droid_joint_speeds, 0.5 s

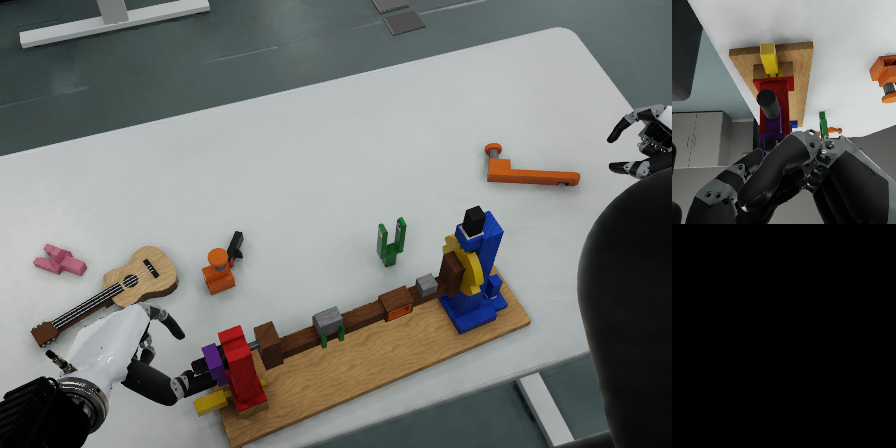R joints 63 -68 -15 85 -34 -27 20, 478 -321 167, 39 89 -25, 92 -36 18, 31, tips -46 121 179, -51 175 197, -52 124 145, -72 130 134, -91 136 124. L joints -1 59 -68 -119 77 -7 24, 352 244 142, 8 -79 -60, 100 7 4, 40, tips 51 108 186, 54 183 196, 55 125 144, 76 130 135, 96 133 126. Camera -14 172 858, 56 -15 -82, -26 -97 0

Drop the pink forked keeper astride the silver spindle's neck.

[0.09, 0.15, -0.04, -0.19, -0.14, 0.11, -0.20, 0.69, 0.000, 0.000, 0.000, 0.000, 0.000, 0.000, 0.000, 0.000, 0.000, 0.000, 0.000, 0.000, 0.000, 0.000, 0.000, -0.16, -0.03, 0.10, 0.12, 0.15, -0.14, -0.04, 0.50, 0.000, 0.000, 0.000, 0.000, 0.000, 0.000, 0.000, 0.000, 0.000, 0.000, 0.000, 0.000, 0.000, 0.000, 0.000]
